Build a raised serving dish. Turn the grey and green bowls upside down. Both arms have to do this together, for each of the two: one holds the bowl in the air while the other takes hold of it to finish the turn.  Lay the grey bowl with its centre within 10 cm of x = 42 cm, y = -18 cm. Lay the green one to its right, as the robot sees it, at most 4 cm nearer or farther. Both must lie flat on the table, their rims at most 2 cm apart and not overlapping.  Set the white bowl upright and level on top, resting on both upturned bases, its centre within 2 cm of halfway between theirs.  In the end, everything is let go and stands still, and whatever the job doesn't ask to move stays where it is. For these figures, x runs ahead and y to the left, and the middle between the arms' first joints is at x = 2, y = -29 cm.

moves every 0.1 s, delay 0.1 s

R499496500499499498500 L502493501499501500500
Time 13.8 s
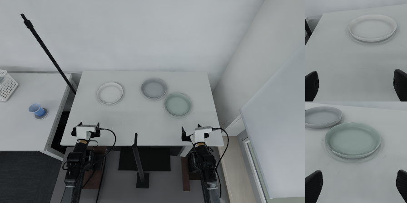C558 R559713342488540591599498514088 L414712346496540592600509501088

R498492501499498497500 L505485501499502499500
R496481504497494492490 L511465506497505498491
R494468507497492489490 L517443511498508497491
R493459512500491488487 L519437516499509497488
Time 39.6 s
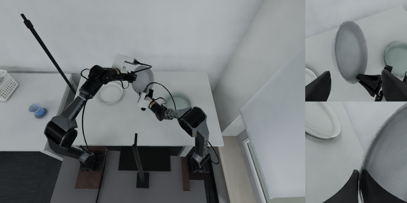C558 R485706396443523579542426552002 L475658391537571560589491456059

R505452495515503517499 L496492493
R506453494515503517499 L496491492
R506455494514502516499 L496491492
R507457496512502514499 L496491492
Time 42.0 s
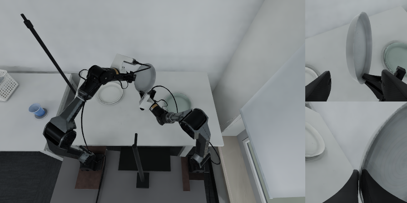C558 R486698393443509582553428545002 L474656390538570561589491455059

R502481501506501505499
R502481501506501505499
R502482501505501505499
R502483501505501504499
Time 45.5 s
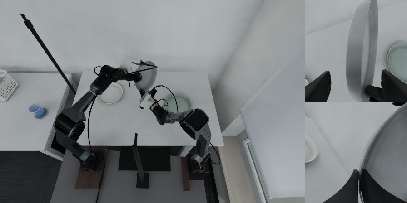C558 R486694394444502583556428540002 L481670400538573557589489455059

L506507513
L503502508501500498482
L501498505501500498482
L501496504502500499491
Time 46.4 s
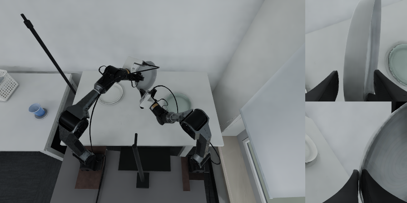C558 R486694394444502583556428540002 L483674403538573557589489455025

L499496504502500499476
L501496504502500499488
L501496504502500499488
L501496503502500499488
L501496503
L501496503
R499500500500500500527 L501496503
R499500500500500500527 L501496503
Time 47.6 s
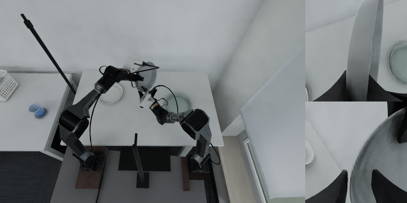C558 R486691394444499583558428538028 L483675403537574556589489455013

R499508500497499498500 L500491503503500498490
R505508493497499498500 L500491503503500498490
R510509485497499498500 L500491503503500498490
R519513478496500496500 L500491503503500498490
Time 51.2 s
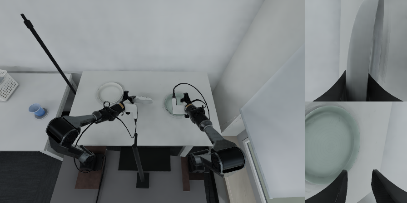C558 R549704379489567574491425566028 L476707386546548575500584446013

R504522493490501498500 L497492495514505504490
R504522493490501498500 L498491496513504503490
R504522493490502498500 L498491496513504504490
R504522493490502499500 L499491497511503503490
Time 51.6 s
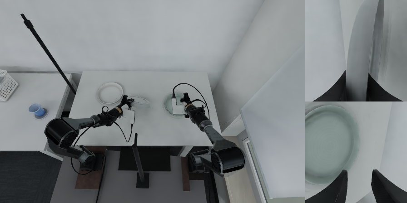C558 R549704379489567574490425566028 L474709382547543577488590458013

R505522493490502499500 L500491498509502502490
R504522493490502498500 L499491498509502501490
R505523493490502498500 L498491498509502501490
R505523493490502498500 L499491499508501500490
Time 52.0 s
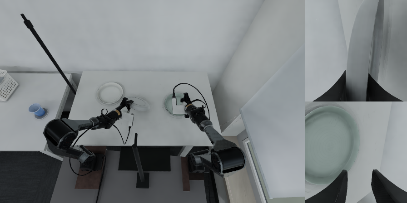C558 R549704379489566574491425566028 L473709380548540578482591464013

R504522493490502498500 L500491500508501500490
R504523493490502498500 L501491502506501499490
R504523493490502498500 L501490503505500497490
R504523493490501498500 L502490504504499497490
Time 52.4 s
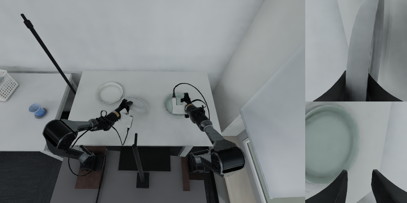C558 R549704379489566574491425566028 L472709379548539578479592467013

R504522493490501498500 L502490505504499497490
R504523493490501498500 L502491505504500497490
R504523493490502498500 L502491505504499496490
R504522493490502498500 L502491505504499496490
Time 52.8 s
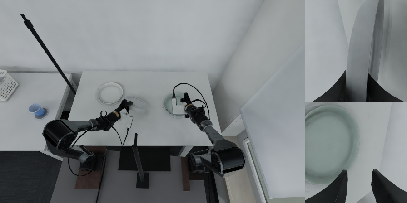C558 R549704379489566574490425566028 L472709379548539578479592468013

R504522493490502499500 L502491505503499496490
R504523493490502498500 L502492504503499497490
R504523493490502498500 L502492504503499497490
R504522493490502499500 L502492504503499497490
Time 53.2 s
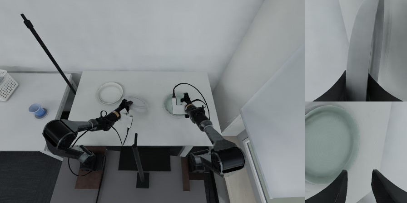C558 R549704379489566574491425566028 L472709379549538579479592468013

R504523493490502498500 L502492505503499497490
R504523493490501498500 L502492505503499497490
R504523493490502498500 L502492504503499497490
R504523493490501498500 L502492504503499497490
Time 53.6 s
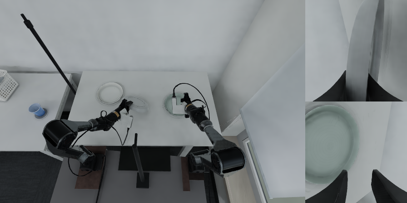C558 R549704379489566574490425566028 L472709379548538579479592468013

R504523493490502499500 L502492504503499497490
R504523493490502498500 L502492505503499497490
R504522493490502498500 L502492505503499497490
R504522493490502498500 L502493504503500497490
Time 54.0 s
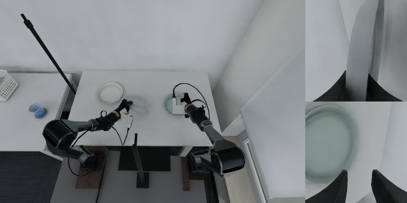C558 R549704379489566574491425566028 L472709379548538579479593468013

R504523493490501498500 L502493504502500497490
R504523493490502498500 L502494504502499497490
R504523493490502498500 L501494504502499497490
R504523493490502499500 L501494504502499498490
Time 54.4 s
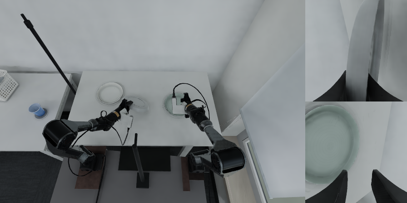C558 R549704379489566574491425566028 L472708379549537579480593469013

R503523493490501498500 L501494504502499498490
R503523493490501498500 L501494504502499498490
R504523493490502498500 L501494504502500498490
R504523493490502498500 L501494504502500498490
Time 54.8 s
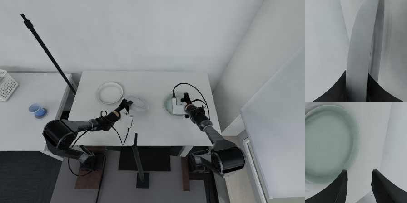C558 R549704379489566574490425566028 L472708379549537579480593468013

R504523493490502499500 L501494504502500498490
R503522493490502498500 L501494504502499498490
R504523493490501498500 L501495504502499497490
R500500500500500500500 L500500500500500500490
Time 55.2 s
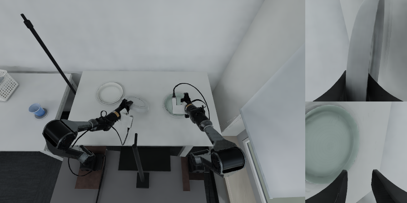C558 R549704379489566574491425566028 L473708379549537579479593469013

hold
R501506499
R502516497493502499500
R503521496491502499500 L501498501
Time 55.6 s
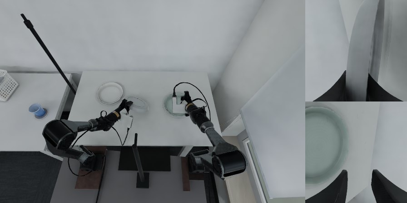C558 R549699380487560579491420560028 L472709379549538579479592468013

R503521496491502499500
R503521496491501498500
R503521496491501499500
R503521496491501499500
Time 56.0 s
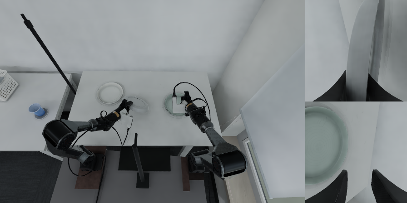C558 R549699380487560579491420560028 L473709379549538579479592468013

R503522496491502499500
R503522496491502499500
R503521496491502499500
R503522496491502498500
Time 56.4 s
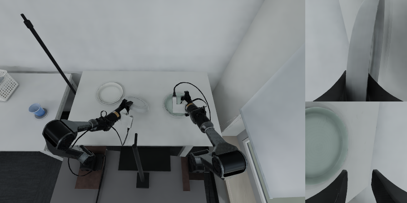C558 R549699380487560579491420560028 L473709379549538579479592468013

R503522496491502498500
R503522496491502499500
R503522496491501499500
R503522496491501498500
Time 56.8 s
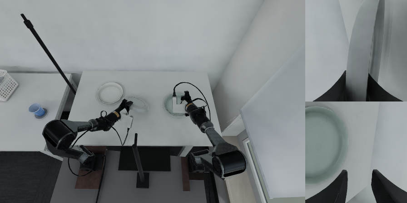C558 R549699381487560579491420560028 L473709379549538579479592468013

R503522496491501498500
R504522496491502499500
R503522496491502499500
R503522496491502499500
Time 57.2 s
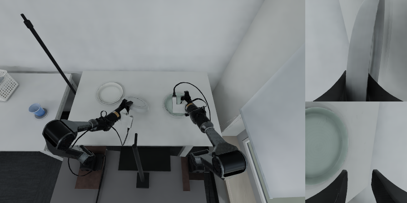C558 R548699380487560579491420560028 L473708379549538579479593468013

R504522496491502498500
R503522496491502498500
R503522496491501498500
R503522496491501499500
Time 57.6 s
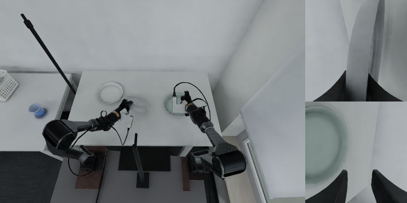C558 R549699381488560579491420560028 L473708379549538579479593469013

R503522496491501499500
R503522496491502499500
R504522496491502499500
R504522496491502499500
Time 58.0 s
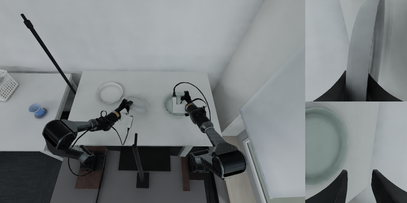C558 R548699381487560579491420560028 L473708379549538579479593469013

R503522496491502498500
R504522496491502498500
R503522496491502499500
R503522496491501499500
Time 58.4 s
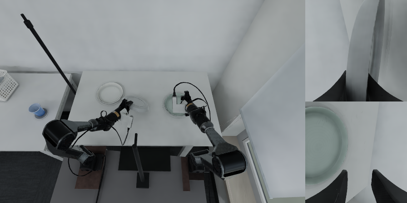C558 R549699381487560579491420559028 L473708379549538579479593469013

R503522496491501499500
R503522496491501498500
R503522496491502499500
R504522496491502499500
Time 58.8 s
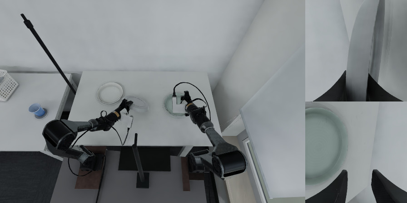C558 R548699381487560579491420559028 L473708379549538579479593469013

R503522496491502499500
R503522496491502498500
R503522496491502498500
R503522496491502499500
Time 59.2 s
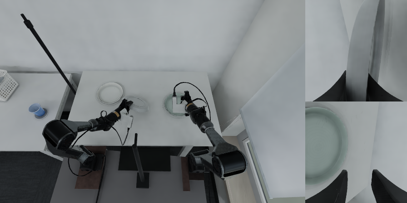C558 R549699381487560579491420559028 L473708379549538579479593469013

R503523495491501499500
R503523495491501498500
R503522496491501498500
R504523495490502499500
